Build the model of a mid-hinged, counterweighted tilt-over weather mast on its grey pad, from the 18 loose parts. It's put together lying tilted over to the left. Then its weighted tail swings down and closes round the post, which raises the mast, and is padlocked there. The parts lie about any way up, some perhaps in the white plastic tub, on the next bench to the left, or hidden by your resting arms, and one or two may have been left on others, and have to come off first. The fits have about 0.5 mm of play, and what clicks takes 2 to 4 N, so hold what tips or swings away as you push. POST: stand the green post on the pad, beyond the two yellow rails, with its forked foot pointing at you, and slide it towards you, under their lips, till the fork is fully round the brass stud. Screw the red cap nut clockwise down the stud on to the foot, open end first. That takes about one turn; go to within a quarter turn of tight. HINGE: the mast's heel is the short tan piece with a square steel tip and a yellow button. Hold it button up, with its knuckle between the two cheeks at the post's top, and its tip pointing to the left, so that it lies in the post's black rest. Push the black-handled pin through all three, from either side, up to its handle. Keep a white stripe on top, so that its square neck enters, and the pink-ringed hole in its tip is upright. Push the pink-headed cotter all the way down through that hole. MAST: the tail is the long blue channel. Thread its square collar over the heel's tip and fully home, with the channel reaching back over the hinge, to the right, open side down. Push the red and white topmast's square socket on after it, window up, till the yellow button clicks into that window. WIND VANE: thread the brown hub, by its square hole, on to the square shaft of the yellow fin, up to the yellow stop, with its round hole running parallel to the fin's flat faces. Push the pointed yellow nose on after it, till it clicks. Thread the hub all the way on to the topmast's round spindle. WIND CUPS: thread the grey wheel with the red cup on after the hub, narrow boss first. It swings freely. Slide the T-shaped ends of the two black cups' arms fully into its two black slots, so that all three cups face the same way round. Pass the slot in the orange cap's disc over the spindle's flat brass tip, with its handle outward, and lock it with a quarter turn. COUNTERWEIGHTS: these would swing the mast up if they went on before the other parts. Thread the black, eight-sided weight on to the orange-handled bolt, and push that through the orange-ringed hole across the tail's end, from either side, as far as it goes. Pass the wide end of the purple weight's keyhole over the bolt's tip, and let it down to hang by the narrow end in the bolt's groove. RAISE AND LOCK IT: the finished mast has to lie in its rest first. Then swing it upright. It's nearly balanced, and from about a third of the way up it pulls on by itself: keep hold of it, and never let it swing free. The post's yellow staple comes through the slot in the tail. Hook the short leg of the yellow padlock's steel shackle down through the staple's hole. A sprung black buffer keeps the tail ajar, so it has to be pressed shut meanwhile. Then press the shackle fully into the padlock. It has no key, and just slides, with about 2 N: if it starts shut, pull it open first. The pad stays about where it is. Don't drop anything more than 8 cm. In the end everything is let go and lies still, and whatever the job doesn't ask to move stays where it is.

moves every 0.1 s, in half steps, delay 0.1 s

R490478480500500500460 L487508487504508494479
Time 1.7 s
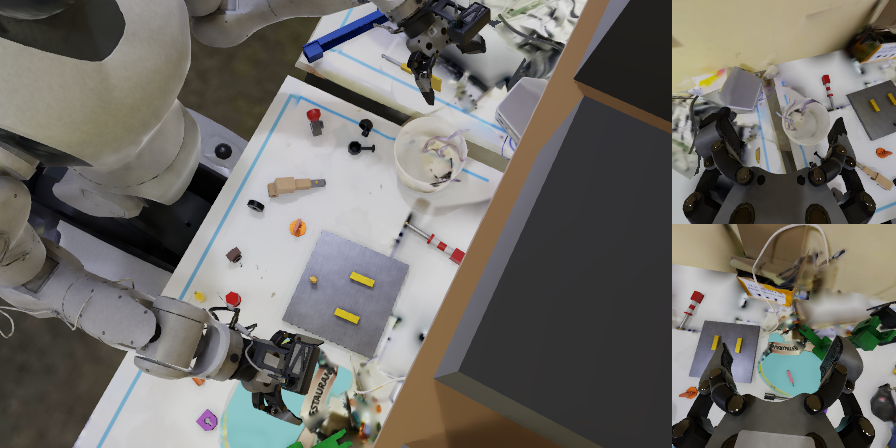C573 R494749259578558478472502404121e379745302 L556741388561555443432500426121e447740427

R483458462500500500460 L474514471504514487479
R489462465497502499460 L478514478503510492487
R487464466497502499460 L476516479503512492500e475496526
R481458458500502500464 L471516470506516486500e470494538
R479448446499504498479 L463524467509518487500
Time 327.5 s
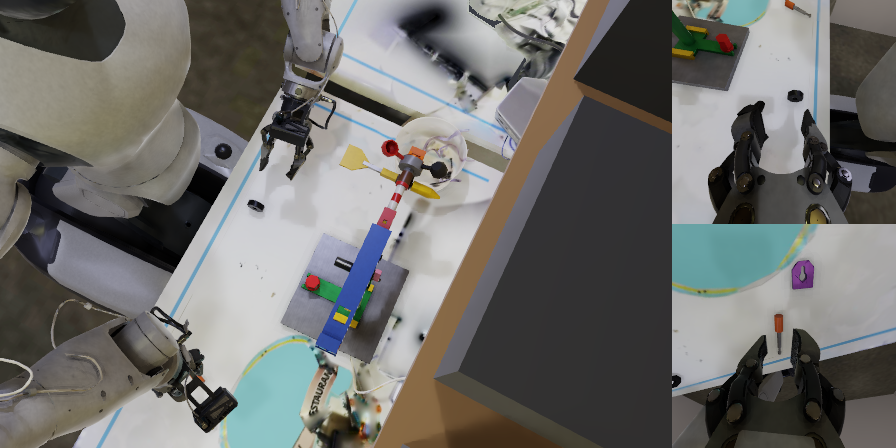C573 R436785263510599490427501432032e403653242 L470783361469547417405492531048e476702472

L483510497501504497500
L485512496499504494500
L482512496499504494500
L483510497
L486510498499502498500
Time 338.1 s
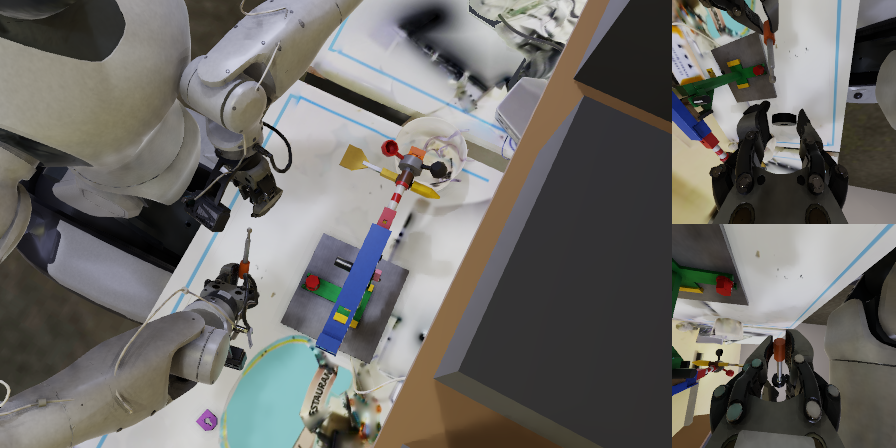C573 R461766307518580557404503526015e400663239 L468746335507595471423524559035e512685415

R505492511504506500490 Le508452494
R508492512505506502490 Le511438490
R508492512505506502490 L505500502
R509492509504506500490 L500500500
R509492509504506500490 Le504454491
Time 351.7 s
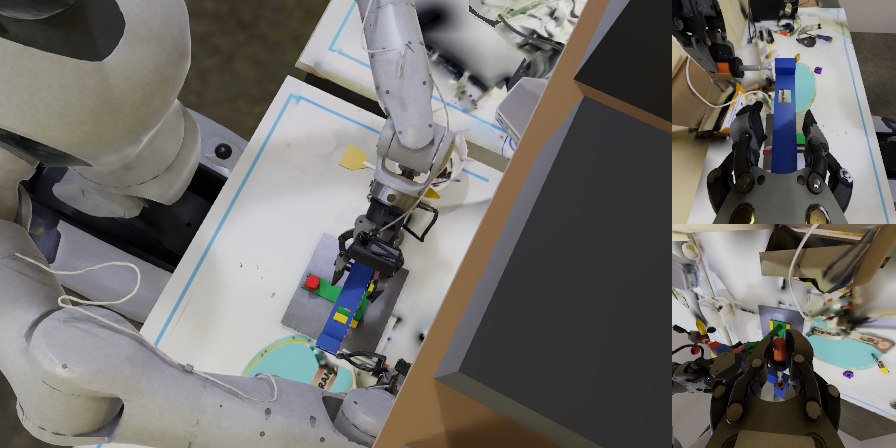C573 R527741262529589534463543417015e437657259 L507738294464549421409500542052e511689418

L493508486
L488514477
L486516476
L491514482
L495510491
L498508492504500498500
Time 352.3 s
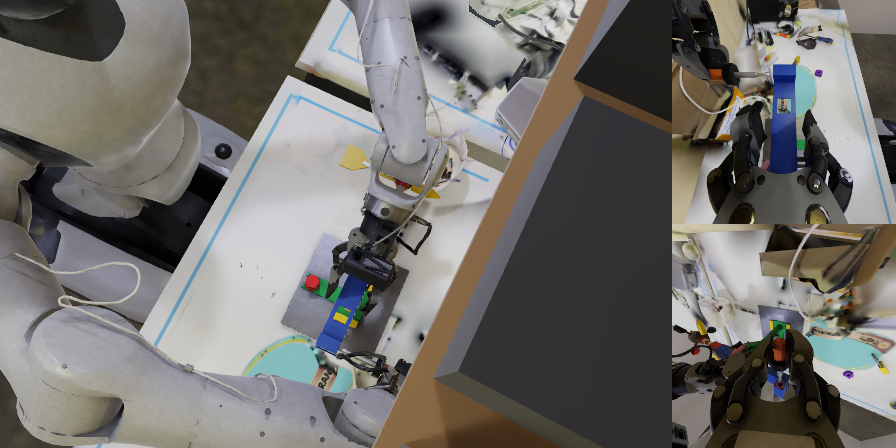C573 R527741262529589534463543417015e437657259 L505740289463548421409500542052e510690414

L497510490
L495508489
L497508490
L497510490
L496510493
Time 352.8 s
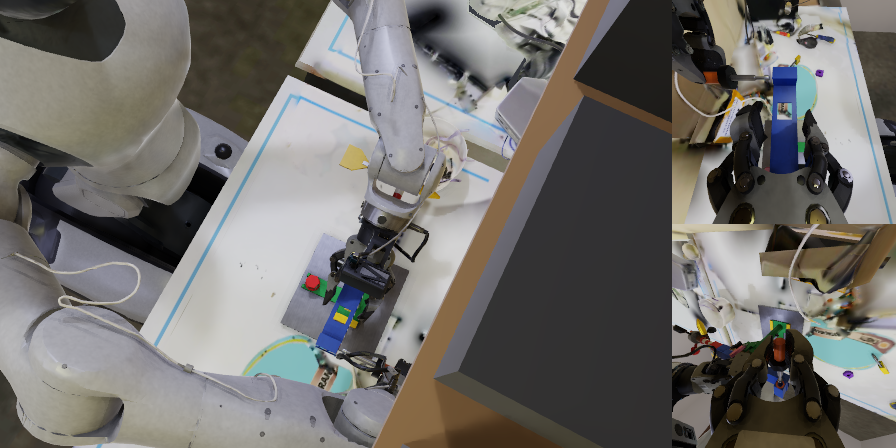C573 R527741262529589534463543417015e437657259 L504741287464550421409500542052e510691411

L498506496500500500460
L500504500500500500460
L501504502500500500461
L501504502502500499462
L499504503502500499462
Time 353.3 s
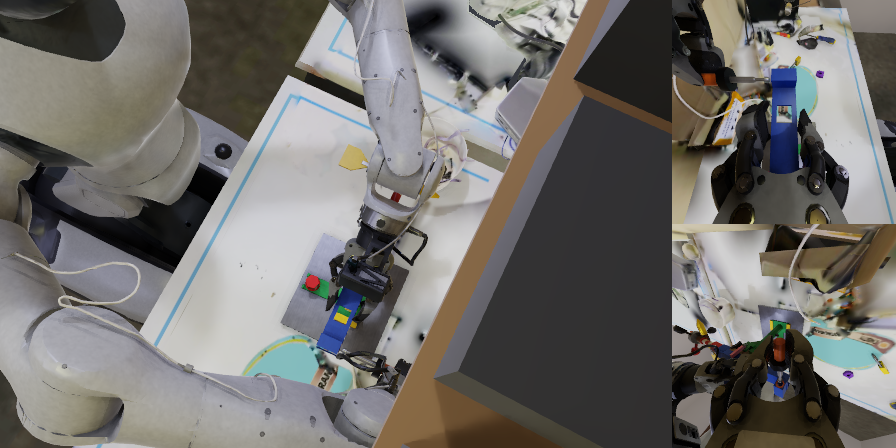C573 R527741262529589534463543417015e437657259 L504742286463549421409500542038e510691410

L499504503502500499462
L498502501
L500502500
hold
hold
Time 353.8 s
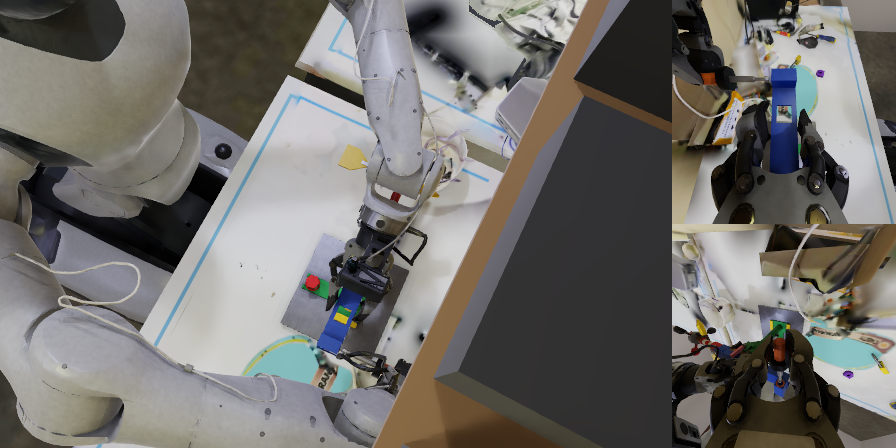C573 R527741262529589534463543417015e437656259 L503742286464550421409500542038e510691410

R496500502498498501490
R494498501495498503490
R491498505
R488498508
R489500505
R489500501
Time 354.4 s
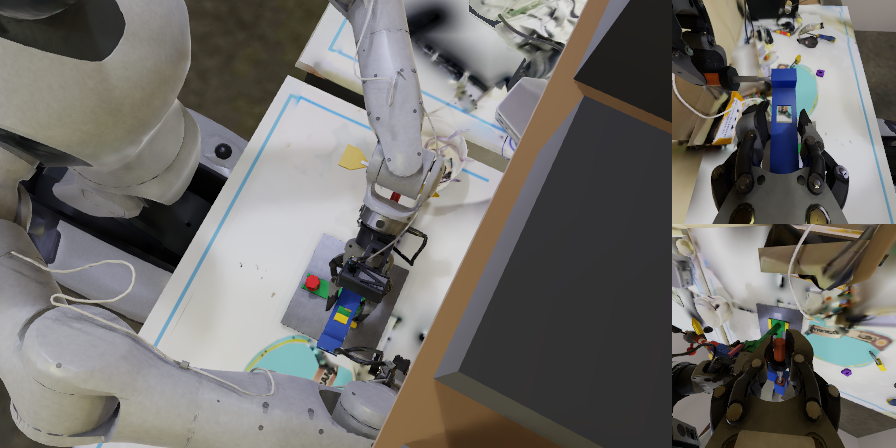C573 R526741263528590532464541416015e436655259 L503742286464550421409500542038e510691410

R488500504
R490498503
R494498501
hold
hold
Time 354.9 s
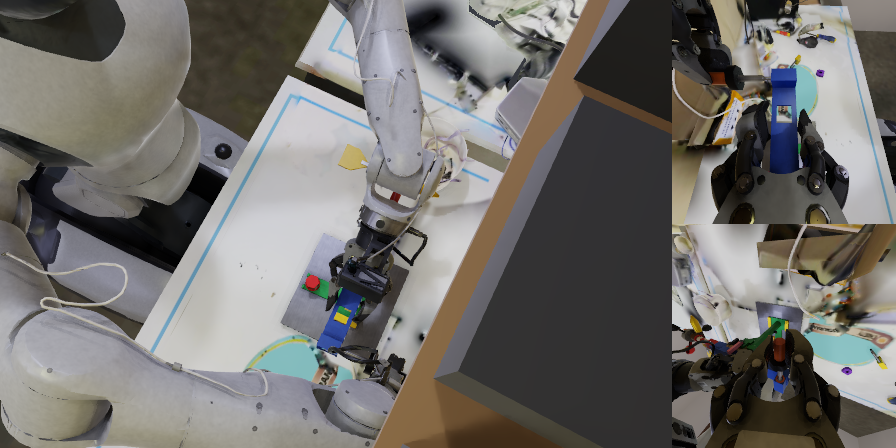C573 R524741264528591532464541416015e434653258 L503742286464550421409500542038e510691410

hold
R493500504
R488500506
R483500506
R483498506
R479498508
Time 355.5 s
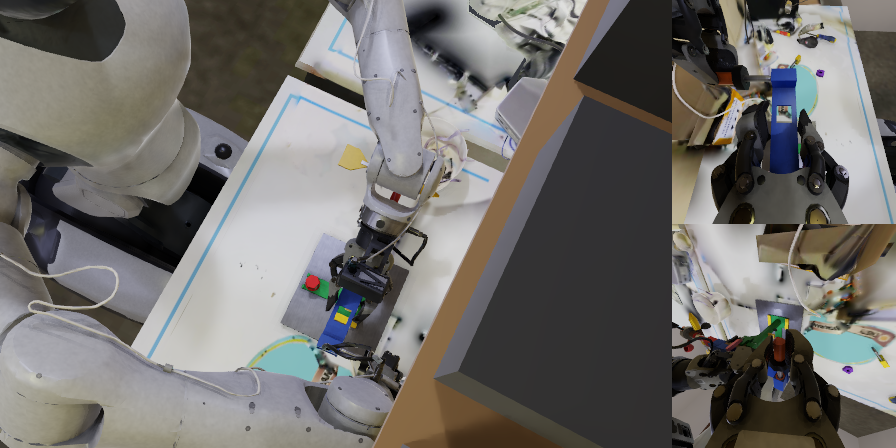C573 R522741265528591532464541416015e432652257 L504742286464550421409500542038e510691410

R478500509
R476500510
R479500508
R481500507
R486500507
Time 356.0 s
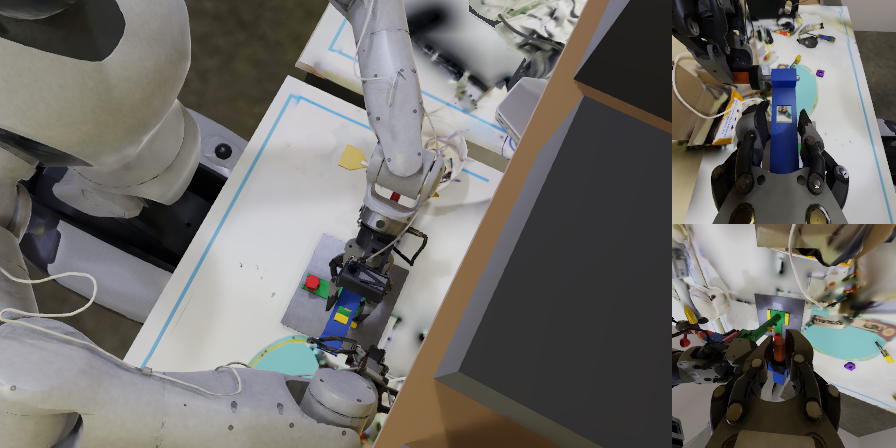C573 R517741267528591532464541416015e428649255 L503742286464550421409500542038e510691410

R488500506
R487498505
R487498505
R489500505
R493500504
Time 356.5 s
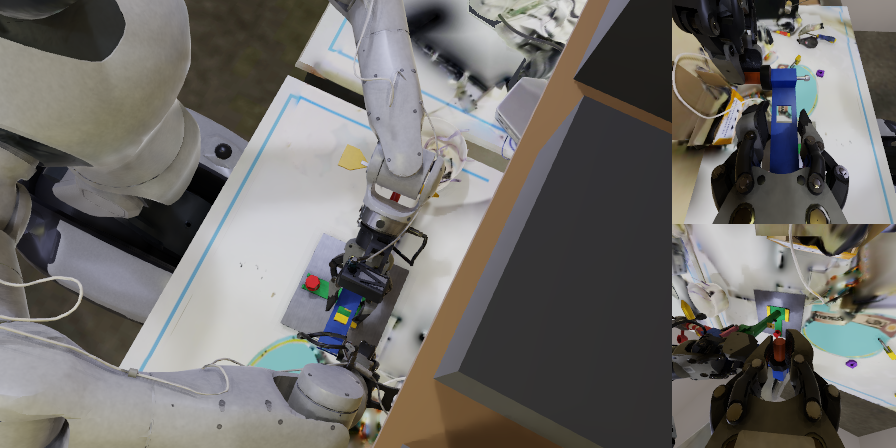C573 R514741268528591532464541416015e426647254 L503742286464550421409500542038e510691410

R496500502
hold
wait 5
R498500501502500499514 L501500502500500500514
R498500501500500500513 L501500502500500500514
R498500501500500500510 L501500502500500500512
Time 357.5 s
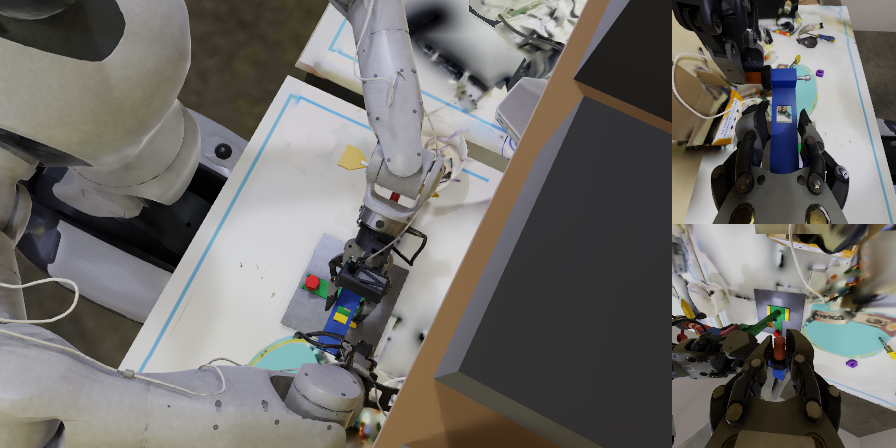C573 R513740269528590532464541416021e425647253 L503743286464550422409500542043e510691410

L499494498
L498494496
L499494498
L499496498
hold
hold
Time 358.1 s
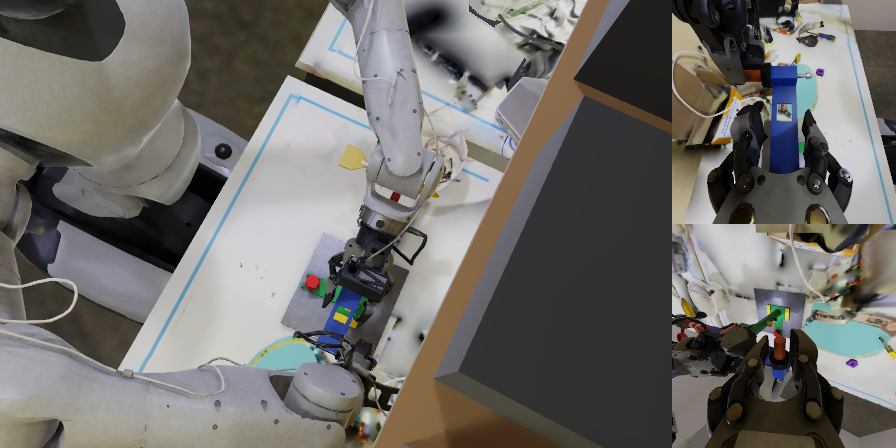C573 R513740269528590532464541416027e424646253 L503743286464550422409500542051e510691410

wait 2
R495476489 L511484521
R488452481 L520472544
R474450471498502501519 L533468535501494506483
R458464465496502502519 L531470518503490514483
R445498467497502504511 L522482491505488520489
R442524473496504504500 L522494473505486520500
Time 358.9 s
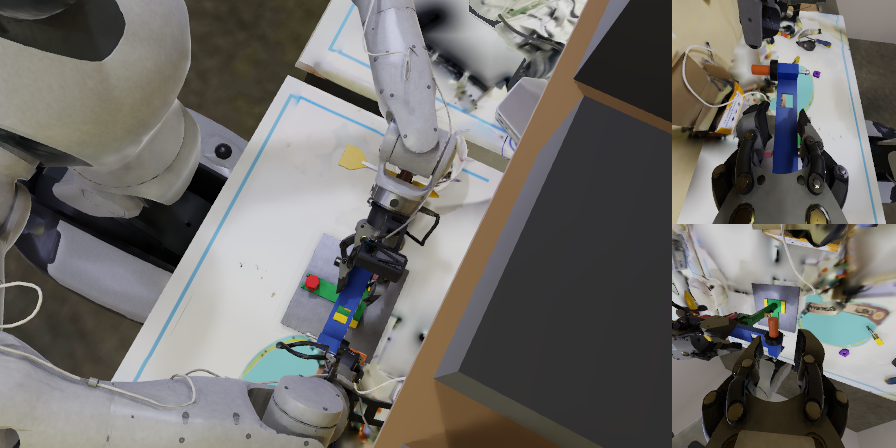C573 R506732263527591531463539416044e418642252 L508737292463549421408492538035e511689415

R437536478496504506500 L512500462505486520500
R462520488 L509500478504492512500
R463520485497504504500 L506502481504492512500
R452528480496504504500 L509502478505488520500
R437538478496504506500 L509502473506486521500
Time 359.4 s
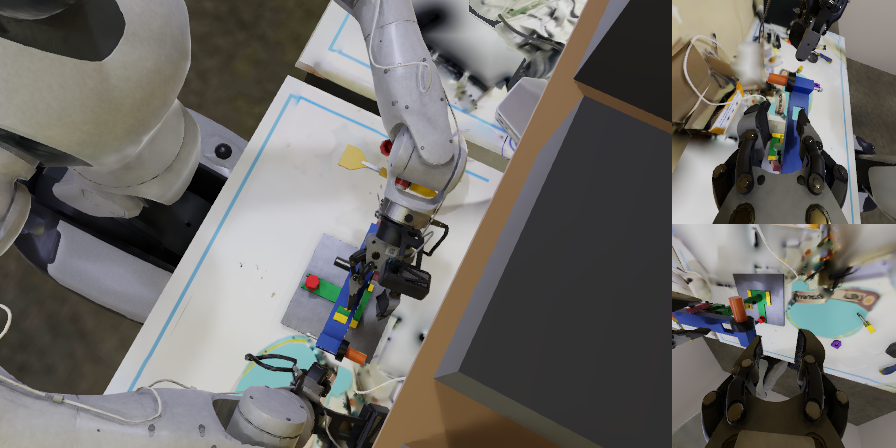C573 R494739258524593527459535416045e410642248 L511736285464546419407476528034e510689410

R464522487 L507504483504492512500
R463522489497504504500 L504502489504494512500e493516490
R453532483496504504500 L505502488507488519500
R439542482496506509500 L505500484506486521500
R463524489498504505500 L502500490504494512500
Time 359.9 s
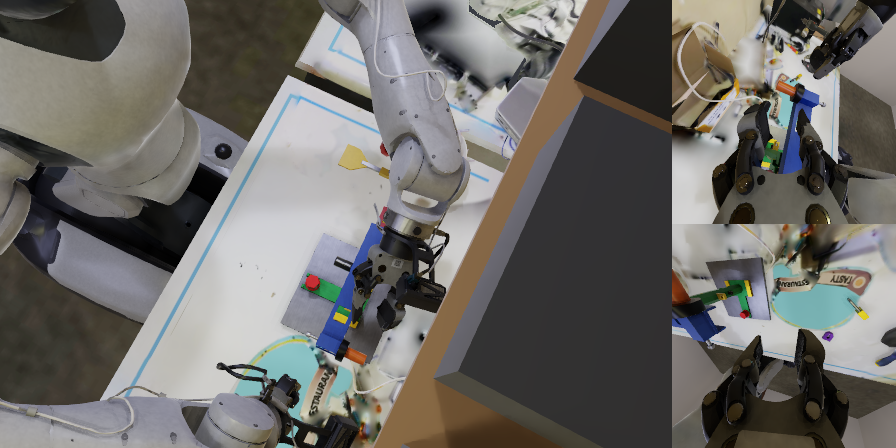C573 R482747254521595523455530416045e403643246 L513736281465545418409461517034e508692405

R467526492497502504500e479514490 L503502492505492513500
R455536487494504505500e476516488 L504502491505488520500
R442546487496508509500 L504502489506488521500
R465528493498504505500 L502502495504492512500
R467528492496504504500 L502500495504492512500
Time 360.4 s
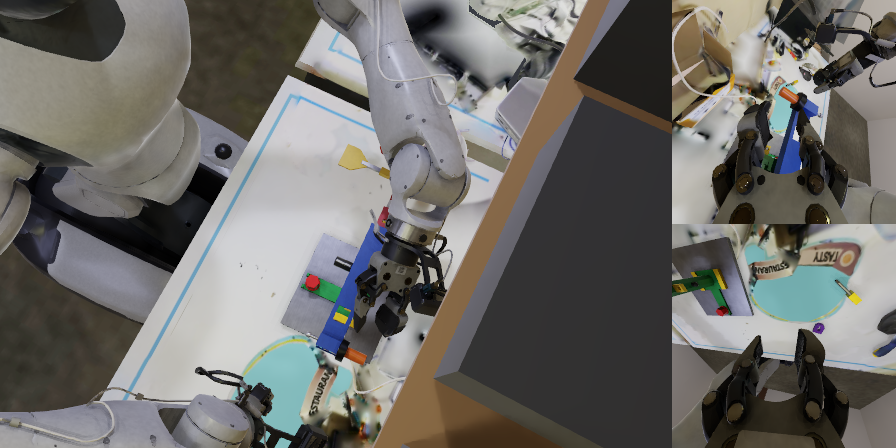C573 R471756251516597518450524417045e398646244 L513736279466544417415448507034e508694403

R456540489495506507500 L502502495507490519500
R441550490494508510500 L502500495506488521500
R465530493496504506500 L503500496504492512500
R465532497496504506500 L501502497505494513500
R457542490493506508500 L500500496507490519500
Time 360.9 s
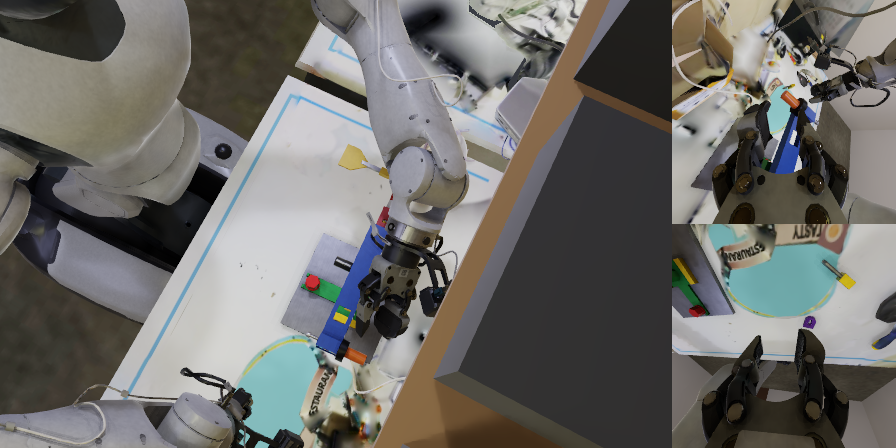C573 R462764248512598512445517418045e396648242 L514736277467543416423437498034e507695402

R441554494495508512500 L502502495506488521500
R465532497496504506500 L499500498504494512500
R465534497496504506500 L499502498505492513500
R461540493495506507500 L501500497506490517500e493516499
R453544495496506509500 L499502498505492515500
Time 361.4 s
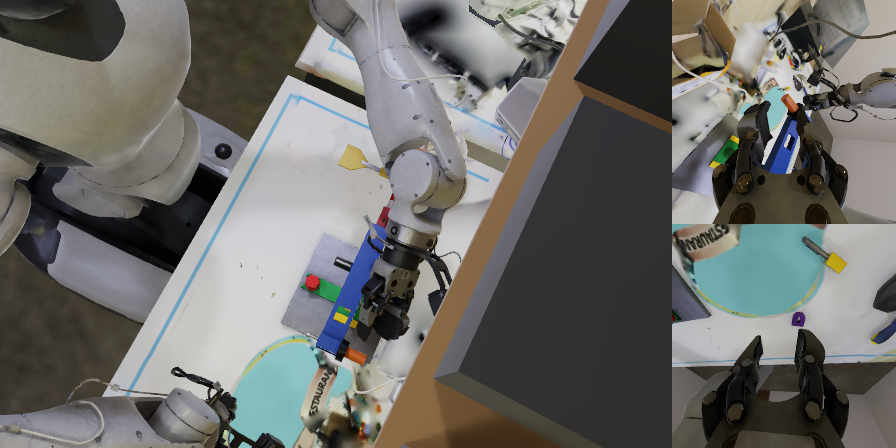C573 R452774246507600506440509420045e396651241 L515736276468543415433427488034e506696402

R462534497496506506500 L498500496503494514500
R478520500498504505500 L497500499502496508500
R482516500498502505500 L500502500502494508500
R485518496 L500500500504494512500
R485518496497502504500 L500502500504494512500
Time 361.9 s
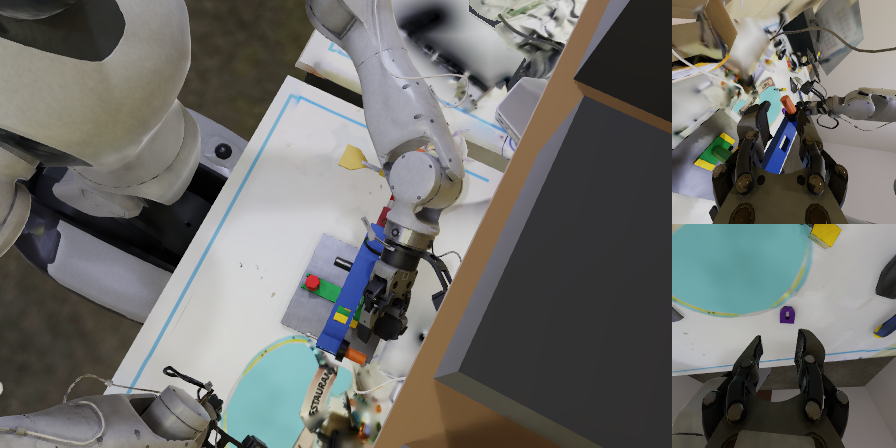C573 R445781245502600504437504422045e396654240 L514736276469542415442421482034e505698402

R485514496 L502500499503496510500
R487512497499502503500 L499502498502496508500
R488512499499502503500 L500500500504496507500
R487512497 L498500501504496507500
R490510498498502501500 L499500498501498506500
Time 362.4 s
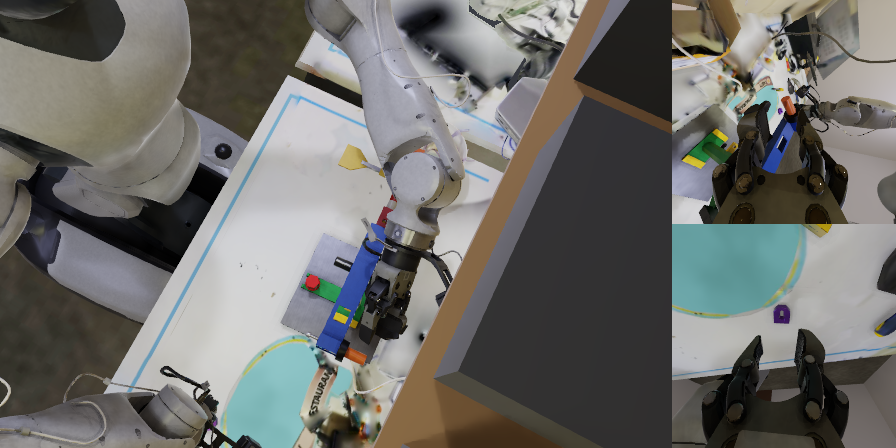C573 R442784245500600502436502423045e397655240 L515736276469542415449417477034e505699402

R495506498 L499500498504490516500
R496502500 L502502499510484529500
L497498499509484531500
L499498498509482531500
L497500499508486525500
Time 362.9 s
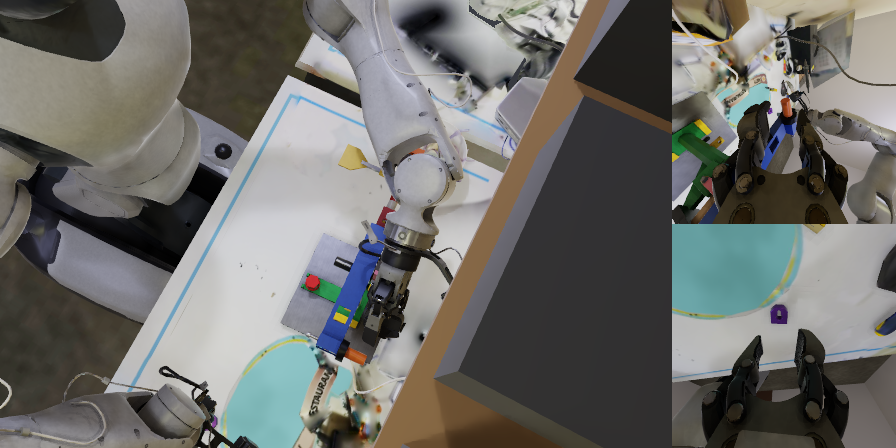C573 R441785245500600501436501423045e396656240 L515736275471542414470411467034e504701402

L500498500505490520500
L500498500503494510500
hold
hold
hold
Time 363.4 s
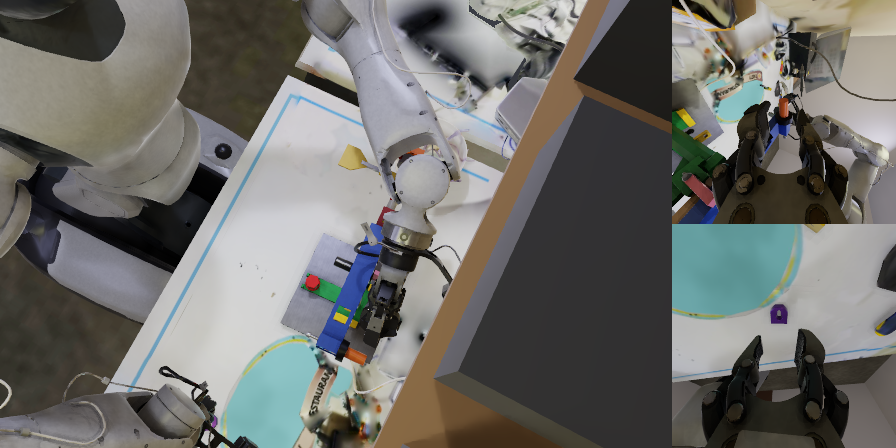C573 R441785245500600501436501424045e397657240 L515735275472542414482409462034e503702402

hold
R501522502498502501500 L497508490
R502542504 L495512480
R497534504501502502500 L494510483
R497530504 L495510485
R503530501500502500500 L496510484503500501500
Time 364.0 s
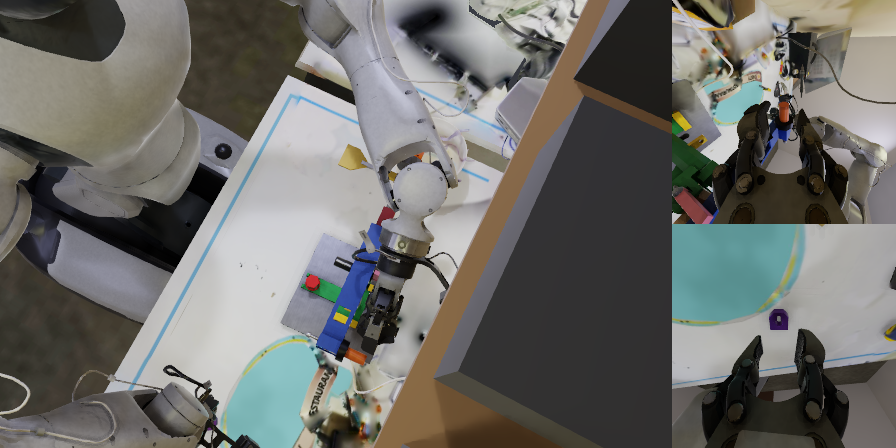C573 R441790245500600501434500425045e399660239 L514737272472542413483409462034e503702400

R499530503 L494510483
R500524500 L495506487
R500520500 L497506490
R502516499 L498504492
R503516501 L498504492
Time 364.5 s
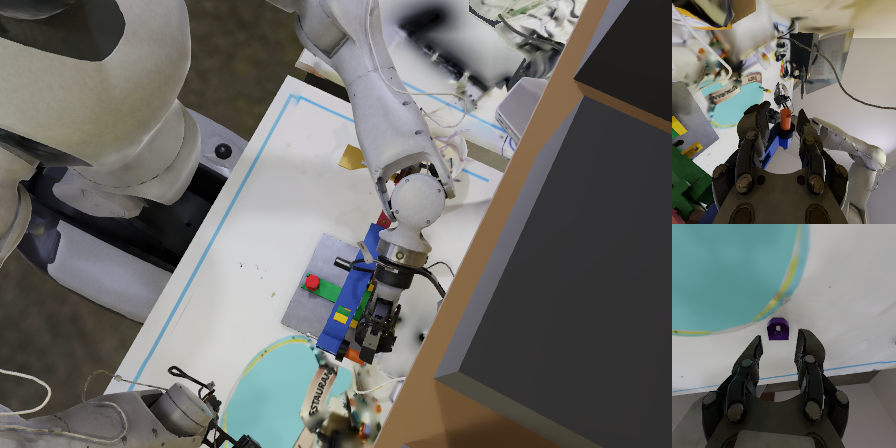C573 R441796245499600501434500425045e402664239 L513739269472542414484409461034e501702396

R503510501 L497502495
R503510501 L496502493
R503512501 L497504490
R503512501 L497504490
R503508501500500500460 L498502496499502498466
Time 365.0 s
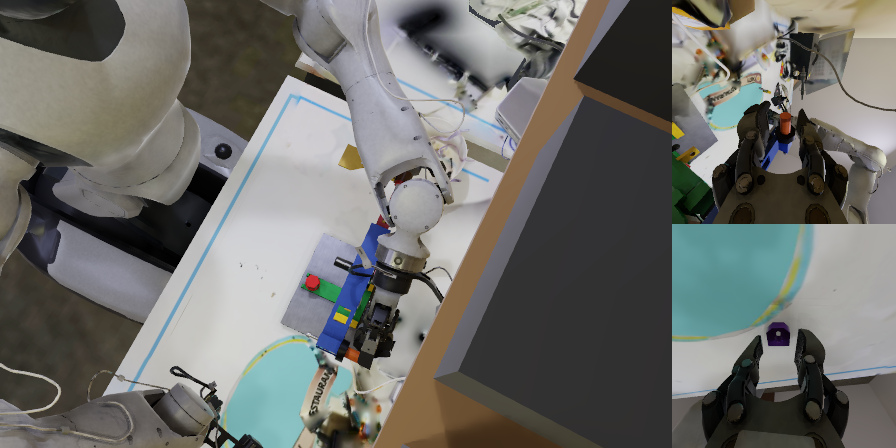C573 R441799245499600501434500425045e404666239 L512740267472542414484409461034e501702394

R502502499499500498460 L499500498499502498466
R502500499499500498469 L500500500502500499479
R502500499500500500471 L500500500502500499486
R502500499500500500471 L500500500499500498486
R502500499500500500471 L500500500500500500486
